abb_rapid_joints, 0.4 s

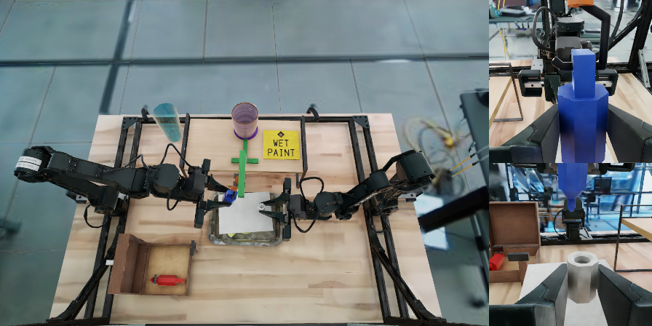R joints 15 98 21 75 17 1, -43 -55 159, 7 100 -1, 100 -7 0, 20. L joints -7 73 42 16 -1 -3, -40 48 250, -6 -97 -24, -100 6 3, 32. Camera -300 -7 1038, 42 1 -91, 0 -100 -1
T_ROB_R: MoveAbsJ [14.5,98.2,21.2,75.0,17.3,0.5], vmax, fine, tool0;
T_ROB_R: g_MoveTo 19.9;
T_ROB_L: MoveAbsJ [-6.8,73.4,42.4,16.2,-1.4,-3.0], vmax, fine, tool0;
T_ROB_L: g_MoveTo 31.9;

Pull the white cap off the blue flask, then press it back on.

T_ROB_R: MoveAbsJ [15.2,97.3,19.5,75.7,18.0,0.7], vmax, fine, tool0;
T_ROB_R: g_MoveTo 0.0;
T_ROB_L: MoveAbsJ [-7.0,72.1,43.5,11.8,-1.5,-3.3], vmax, fine, tool0;
T_ROB_L: g_MoveTo 0.0;
